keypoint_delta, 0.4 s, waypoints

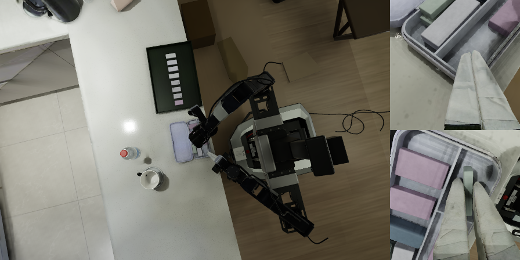R 33 1212 137, -15 97 21, 83 1 56, 6. L 79 1213 -17, -71 41 57, 63 0 78, 0. Camera 1234, 0 100 9, 100 0 0

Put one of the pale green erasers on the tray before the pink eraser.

R494473502509501505497499500 L502504498504507500504507500
